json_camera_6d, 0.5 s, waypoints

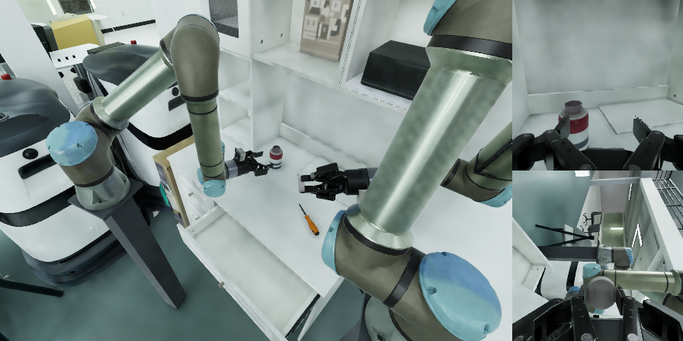R 144 39 728, -99 4 15, -14 -72 -68, 43. L 53 -50 1116, 85 -23 47, 50 61 -62, 87. Camera 870, 0 -72 -70
{"right": {"position": [0.144, 0.039, 0.728], "rotation": [-0.080, 0.698, -0.712, -0.139, -0.715, -0.685], "gripper": 0.043}, "left": {"position": [0.053, -0.050, 1.116], "rotation": [0.141, -0.761, -0.633, 0.504, 0.605, -0.616], "gripper": 0.087}}

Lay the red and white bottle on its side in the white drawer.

{"right": {"position": [0.144, 0.039, 0.728], "rotation": [-0.079, 0.697, -0.713, -0.139, -0.716, -0.684], "gripper": 0.003}, "left": {"position": [0.025, -0.060, 1.175], "rotation": [0.170, -0.783, -0.599, 0.585, 0.569, -0.577], "gripper": 0.087}}
